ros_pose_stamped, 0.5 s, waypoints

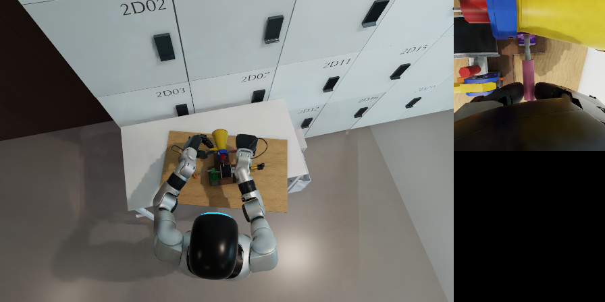R 412 -56 106, -1 20 -98, 99 16 2, 11, tips -26 77 133, -25 94 125, -55 42 57. L 393 60 134, 9 -86 -50, 96 20 -17, 12, tips 24 72 126, 29 93 125, 56 43 50. Camera -14 -21 1181, 36 2 -93, 8 -100 1
right_pose: {position: {x: 0.4117, y: -0.0565, z: 0.1064}, orientation: {x: -0.644, y: -0.759, z: -0.072, w: 0.067}}
right_gripper: {position: 0.0114}
right_thumb: {thumb_x: -0.0256, thumb_y: 0.0768, thumb_z: 0.1328}
right_index: {index_x: -0.0251, index_y: 0.0941, index_z: 0.1252}
right_middle: {middle_x: -0.0554, middle_y: 0.0418, middle_z: 0.0567}
left_pose: {position: {x: 0.3926, y: 0.0595, z: 0.1340}, orientation: {x: 0.514, y: 0.698, z: -0.370, w: 0.334}}
left_gripper: {position: 0.0122}
left_thumb: {thumb_x: 0.0240, thumb_y: 0.0717, thumb_z: 0.1264}
left_index: {index_x: 0.0291, index_y: 0.0931, index_z: 0.1249}
left_middle: {middle_x: 0.0563, middle_y: 0.0426, middle_z: 0.0500}

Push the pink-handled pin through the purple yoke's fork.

right_pose: {position: {x: 0.4106, y: -0.0514, z: 0.1056}, orientation: {x: -0.643, y: -0.760, z: -0.069, w: 0.064}}
right_gripper: {position: 0.0000}
right_index: {index_x: -0.0251, index_y: 0.0943, index_z: 0.1253}
left_gripper: {position: 0.0000}
left_thumb: {thumb_x: 0.0239, thumb_y: 0.0720, thumb_z: 0.1264}
